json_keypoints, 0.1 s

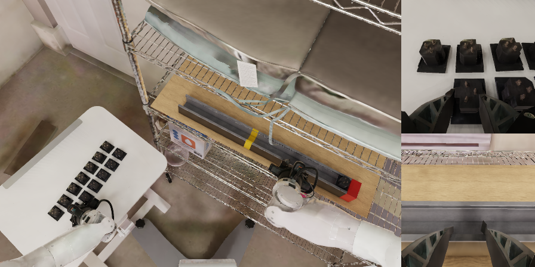R 404 -317 239, 70 -41 -58, -50 -86 -1, 40. L 294 497 0, 36 61 -71, 87 -50 0, 29. Camera 72 22 1206, 43 -2 -90, 0 -100 2
{"right": {"points": [320.0, -268.5, 308.5, 419.7, -291.0, 238.7, 389.3, -343.2, 238.3]}, "left": {"points": [251.5, 423.5, 84.4, 315.4, 484.9, -0.2, 273.0, 509.2, -0.4]}}

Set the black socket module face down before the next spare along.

{"right": {"points": [316.3, -268.9, 303.4, 414.0, -291.0, 230.7, 383.6, -343.0, 230.8]}, "left": {"points": [251.7, 423.8, 82.1, 320.9, 482.0, -2.7, 267.4, 512.7, -2.8]}}
